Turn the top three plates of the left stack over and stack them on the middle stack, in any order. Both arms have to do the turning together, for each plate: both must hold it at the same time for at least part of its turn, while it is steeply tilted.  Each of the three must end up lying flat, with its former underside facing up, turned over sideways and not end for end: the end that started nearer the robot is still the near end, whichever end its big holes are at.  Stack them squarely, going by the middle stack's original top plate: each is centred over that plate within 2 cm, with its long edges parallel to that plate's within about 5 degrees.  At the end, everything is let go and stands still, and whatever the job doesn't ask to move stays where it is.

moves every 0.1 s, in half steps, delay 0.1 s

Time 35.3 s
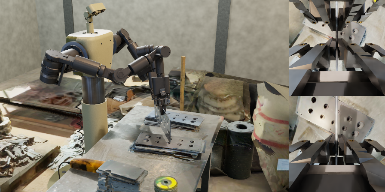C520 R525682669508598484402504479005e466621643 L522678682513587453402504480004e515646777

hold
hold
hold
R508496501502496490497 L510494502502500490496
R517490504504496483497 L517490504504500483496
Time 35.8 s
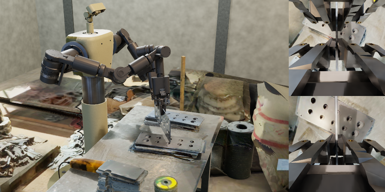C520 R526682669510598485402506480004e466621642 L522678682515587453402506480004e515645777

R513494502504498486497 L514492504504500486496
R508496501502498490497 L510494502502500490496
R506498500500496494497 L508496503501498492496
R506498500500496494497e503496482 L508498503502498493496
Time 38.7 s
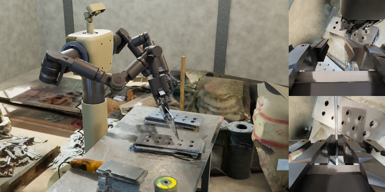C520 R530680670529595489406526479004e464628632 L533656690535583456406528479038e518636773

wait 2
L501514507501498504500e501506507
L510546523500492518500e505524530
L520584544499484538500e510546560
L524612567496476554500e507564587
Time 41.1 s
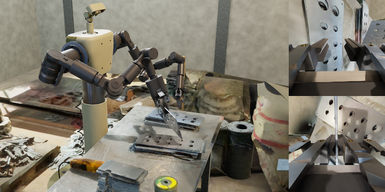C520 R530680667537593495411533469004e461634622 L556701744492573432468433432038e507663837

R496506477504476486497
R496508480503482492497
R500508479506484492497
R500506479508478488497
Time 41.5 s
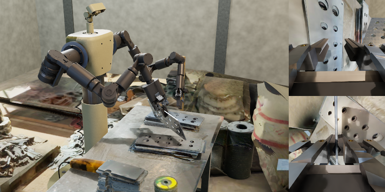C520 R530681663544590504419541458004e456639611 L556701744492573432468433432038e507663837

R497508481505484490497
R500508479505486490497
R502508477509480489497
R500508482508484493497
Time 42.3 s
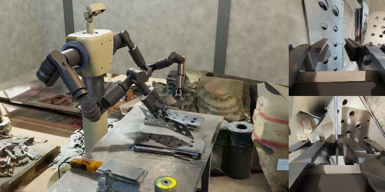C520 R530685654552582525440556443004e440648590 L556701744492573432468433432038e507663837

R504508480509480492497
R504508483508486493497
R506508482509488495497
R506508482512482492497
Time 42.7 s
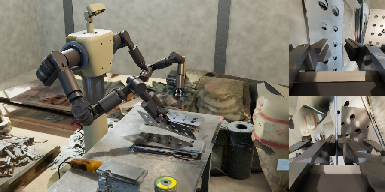C520 R531686650552576538453563438004e432650584 L556701744492573432468433432038e507663837

R505508485510488496497
R505508485510488496497
R508508485512482492497
R507506486510488496497
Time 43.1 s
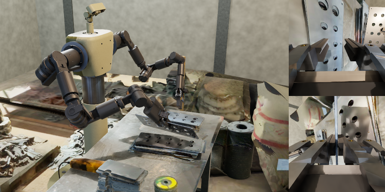C520 R532689647551572548462568438004e428651582 L556701744492573432468433432038e507663837

R507506486510488499497
R509508486512482495497
R508506488510486496497
R508504491511488498497
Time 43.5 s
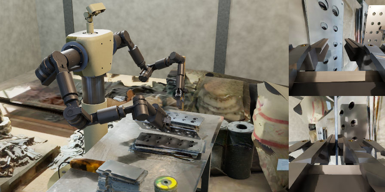C520 R534692642546567559472574438004e428652582 L556701744492573432468433432038e507663837

R511508488513482497497
R511504491511486498497
R510502494513488499497
R513504491514484498497
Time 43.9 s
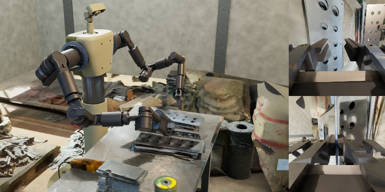C520 R536694639541562567481578440004e432651585 L556701744492573432468433432038e507663837

R510504494511488498497
R507504502507494499497 L496506493
R503512503 L493510485
R498516501 L491512484
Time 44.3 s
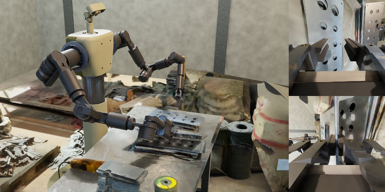C520 R538697638536558573486581443004e438648588 L555702742492573432468433433038e507664837

R500518500 L491512484
R500514500500500500514 L493512482
R499512498500500500506 L493512482
R497512497500500500512 L490512482500502500500
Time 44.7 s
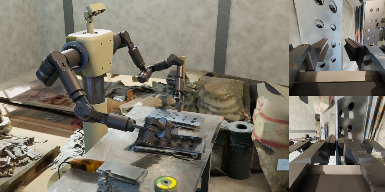C520 R538699637537557574486582444008e439648589 L553704739492573432468433433038e506665835

R497510497500500500506 L490512482
R498514494502500499510 L493512482
R496522493500500500506 L493512482
R496524493500500500508 L491512484
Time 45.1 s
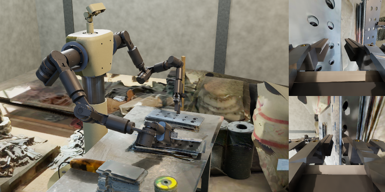C520 R538703636537557573485582444020e439649590 L552707735492573432467433433038e505666832

R496524493502498499505 L491512484500502500500
R495518485501500502505 L495514491
R494510481 L500512497
R494506478 L502512499
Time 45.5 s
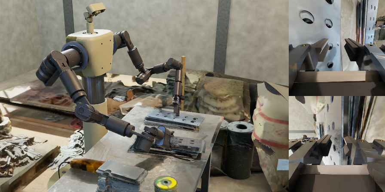C520 R537708633537557574485582444027e439649590 L550709732491573432467433433038e504668831

R493506477 L500510500
R493508477 L500508503
R494508478 L501508504
R496506480 L504506510
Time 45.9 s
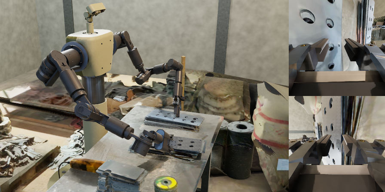C520 R536710628537557573485582444028e440647589 L551711732491572431467433433038e504668831

R494506478 L506506516
R492510478 L507506515
R484504490 L509506519
R474500501 L510506523
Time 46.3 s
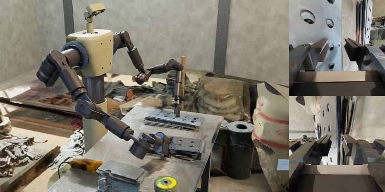C520 R535710624537556574486582445028e441645589 L551710733491571430467432435038e504668832

R477504501 L507506518
R478504508 L507504518
R479500518 L510504523
R483502514 L507506520
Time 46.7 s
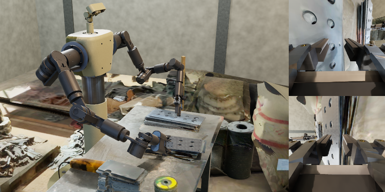C520 R531709625537556574486582445028e435650586 L553710736491571430467432435037e504667834

R493502517 L506506516
R500500524 L507506518
R502500527 L506504519
R501502523 L506506516
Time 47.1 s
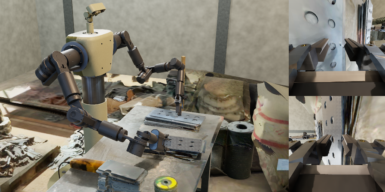C520 R530709630537556574486582444028e432653586 L555710739491571430467432435037e504666835

R501502520 L507506520
R503500521 L509506526
R501490510502498499505 L508494522
R497484500500498500505 L506476516
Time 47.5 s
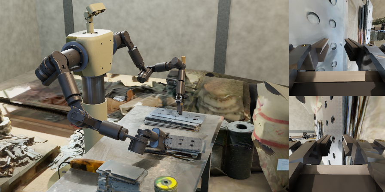C520 R531709633537556574486582445028e431654587 L556710743491571430467432434037e504665838

R496470493 L507466539493490495500
R495460488 L511458559482482489500
R495458485 L509460569481478487500
R495456485 L509460569481478487500
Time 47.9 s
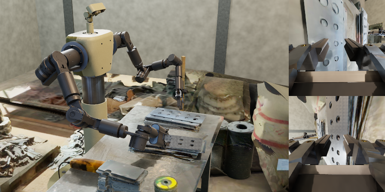C520 R530703632536557574485582445031e431653585 L558704753501567426469429436037e497667846

R494456487 L509462569481478487500
R494456487 L508462567481478487500
R496476493 L503480537489488494500
R499496498 L499498508
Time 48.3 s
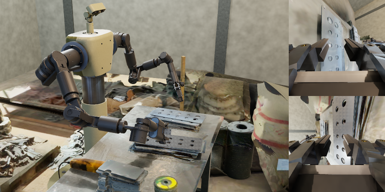C520 R529693629537556574486582445031e430650582 L560695767519555419472424442037e481671854

hold
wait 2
R498500507495506504500 L499510498
R499500514491512508500 L497520500
R499502514491512508500 L496524498
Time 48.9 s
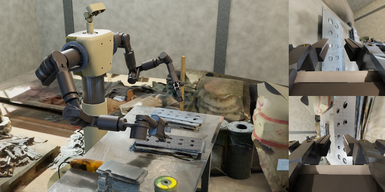C520 R530692631538560571481580443031e428650581 L560697767520554418472423442037e478672854

R498504513489514509500 L496524498
R499502514489514509500 L496522498500498500500
R499502514488512508500 L496524498
R499504514488512508500 L496524498
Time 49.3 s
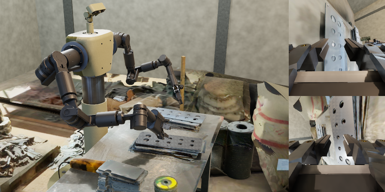C520 R529693634541568561468574440031e426650580 L560702767521554419472424442037e476673852

R499502514489512509500 L497524500
R499502514489514509500 L497524500500498500500e486512483
R499500514489514509500 L496524498e484514482
R499500514489512509500 L496522498
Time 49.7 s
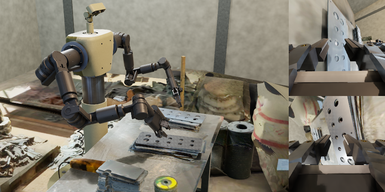C520 R529693636541574553457567439031e427650580 L559706766521554419472423442037e474675851

R499500514489512509500 L496522498500498500500
R499502514489512509500 L497524497
R499500514489512509500 L496524498
R499500514489514509500 L493518492
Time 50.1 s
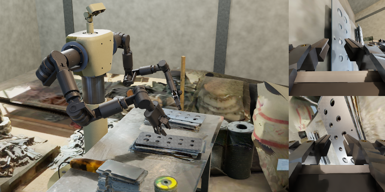C520 R529694639540581543446559440031e431648582 L558711766522554419473424441037e471676849

R500500516488514508500 L493516485
R500500516489512509500 L493514482
R500500516489512509500 L493512482
R499500517489512509500 L493514482
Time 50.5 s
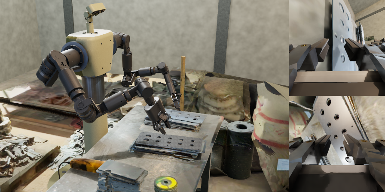C520 R528694643538587532435550442031e438645586 L557715763522554419473423441037e469678847

R497500515489512509500 L493514482e489510478
R500498516489514509500 L493512482e488510476
R500500516489514509500 L491512481
R499500517489512509500 L496506493500498500478
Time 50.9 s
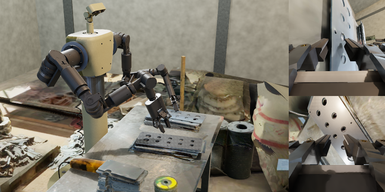C520 R528694646534592521426540446031e445643592 L555718760522554419474423441037e468679843

R497500515489512509500 L500500500500498500478
R499488517489512509500 L498482501493500504470
R499478520491514511500 L501468504485502505472
R500474521491514511500 L499458498482502507475
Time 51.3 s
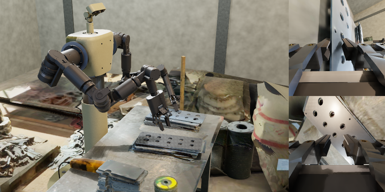C520 R528693649529595510417530452031e452638601 L554715759521551417476420445023e467680842

R500472521489512509500 L498454494480500507480
R498468525489512509500 L496450490480500507483
R498466528489514509500 L495446488480502507488
R499454535489514509500 L502440466496508495491
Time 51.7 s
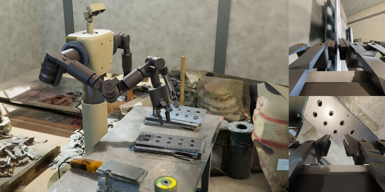C520 R527687654522598500411520460031e460630612 L553706757518540410482411457007e470679843

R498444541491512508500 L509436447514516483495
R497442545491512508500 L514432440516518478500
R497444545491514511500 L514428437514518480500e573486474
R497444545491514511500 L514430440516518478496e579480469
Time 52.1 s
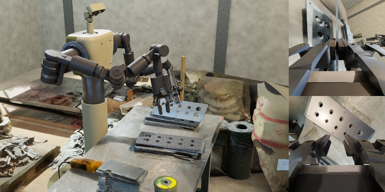C520 R527674664512599490405509470031e467616629 L555693746511548413465420451004e482676841

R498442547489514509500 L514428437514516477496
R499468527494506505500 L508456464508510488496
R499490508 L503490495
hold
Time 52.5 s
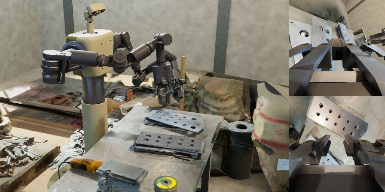C520 R527666670508599485403504475031e468605642 L557682737510551414453427451000e493673836

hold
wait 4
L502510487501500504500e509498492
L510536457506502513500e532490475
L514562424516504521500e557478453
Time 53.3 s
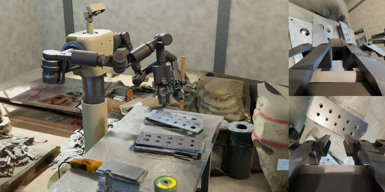C520 R527666670508599485403504475031e468605642 L558685735508553415456426450000e496672835

L513578412524504522500e570466440
L511582421527502516500e568460438
L510572441528502510500e556462449
L508544467520502504500e536472466
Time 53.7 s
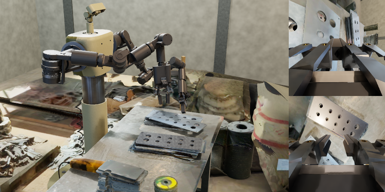C520 R527666670508599485403504475031e468605641 L560702719497568426466430437000e508665824

L505514490506500500500e512490487
hold
hold
hold
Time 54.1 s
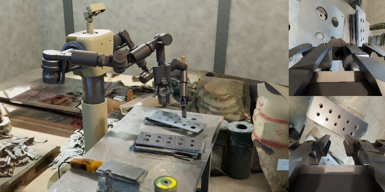C520 R527666670508599485403504475031e468605641 L561705715496571430466433434000e512662820

hold
L500502497500500500540
L500506497500500500540
L499506498500500500532
L500504497500500500513
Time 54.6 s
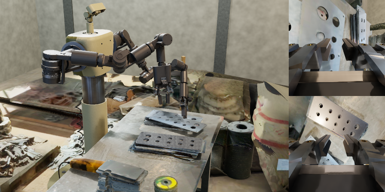C520 R527666670508599485403504475031e468605641 L561706716496571430467433434037e512662820

L500504497
L499504498
L499504498
L499504498
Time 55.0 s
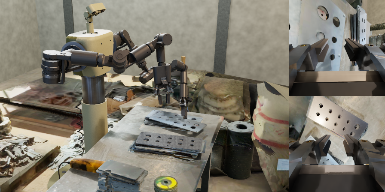C520 R527666670508599485403504475031e468605641 L561707715496571430467433434038e512663820

L499504498
L499504498
L499504498
L499504498
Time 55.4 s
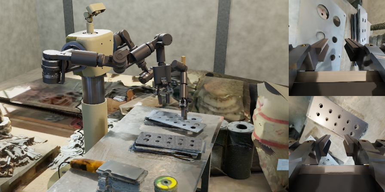C520 R527666670508599485403504475031e468605641 L561707715496571430467433434038e511663819

L500504497
L499504496
L499504498
hold
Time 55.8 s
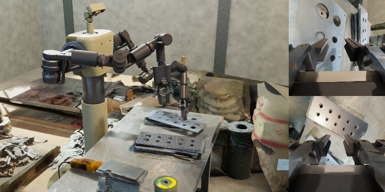C520 R527666670508599485403504475031e468605641 L561708714496571430467433434038e511663819

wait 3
L500502500
L500504500
L500504500
L500504500
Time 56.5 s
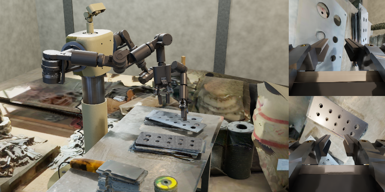C520 R527666670508599485403504475031e468605641 L560709714496571430467433434038e511663819

L500504500
L500506500
L500506500
L500506500
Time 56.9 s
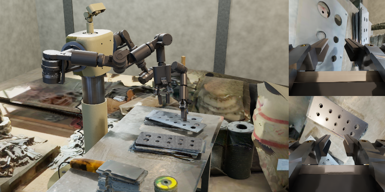C520 R527666670508599485403504475031e468605641 L561710714496571430467433434038e511664819

L499504498
L499504498
L500500500
L500500500
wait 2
L500506503
L502510506
L506508513
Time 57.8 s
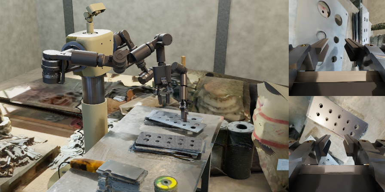C520 R527666670508599485403504475031e468605641 L561710714496571429467432434038e511664819

L509506519
L512506524
L512506526
L511506528
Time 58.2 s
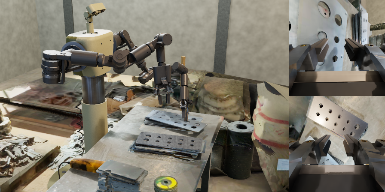C520 R527666670508599485403504475031e468605641 L562710716496570428467431435038e511663821

L512506529
L512506529
L512506526
L512506526
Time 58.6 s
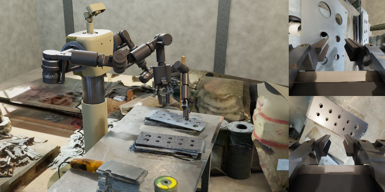C520 R527666670508599485403504475031e468605641 L565710721496570428467431435038e511663823

L511504528
L511504528
L512506526
L512506526
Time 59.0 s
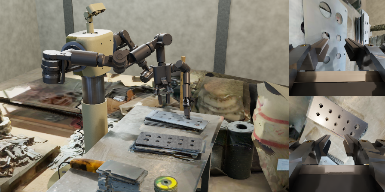C520 R527666670508599485403504475031e468605641 L567710726496569428467431435038e512662826

L511504528
L511504528
L512506529
L511506528
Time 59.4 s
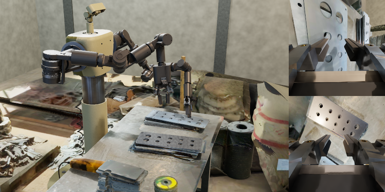C520 R527666670508599485403504475031e468605641 L570710731496569428467431435038e513660828

L512506526
L512506526
L512504529
L512506529
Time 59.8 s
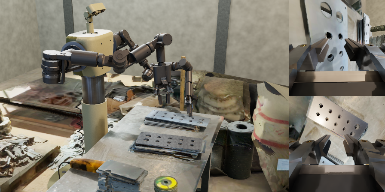C520 R527666670508599485403504475031e468605641 L572710736497569428467431435038e514659830

L511506528
L507490520
L506476516
L494464539493492495500
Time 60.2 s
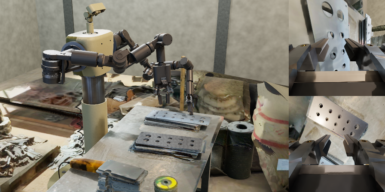C520 R527666670508599485403504475031e468605641 L574710741496571430466433434038e513658834

L481454564484484490500
L473460576483484493500
L473458573482484492500
L476458573484482490500
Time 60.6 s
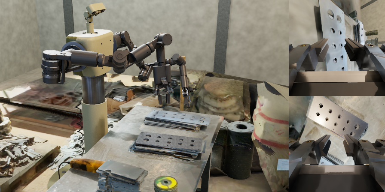C520 R527666670508599485403504475031e468605641 L570700754508562422469428439038e501663847

L475456572484482490500
L484478540490490495500
L495500510
hold
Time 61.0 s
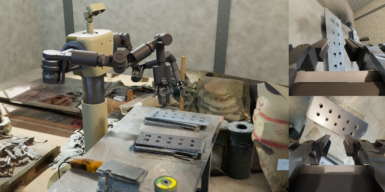C520 R527666670508599485403504475031e468605641 L566694766519555418471424442038e487667856

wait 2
L498504491
L498506483503502503500
L499508480
L499508480504500502500
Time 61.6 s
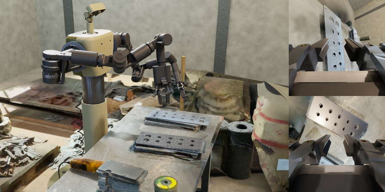C520 R527666670508599485403504475031e468605641 L566694763517555419471424442038e488667855

L497510479
L497508479504502502500
L497508481
L499508480503502500500
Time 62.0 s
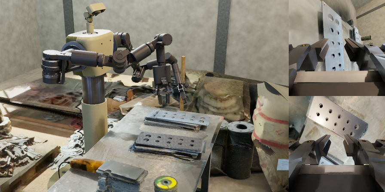C520 R527666670508599485403504475031e468605641 L566696759516558420472425440038e490668853

L497510479504502502500
L499508480
L499508480503502503500
L499508480
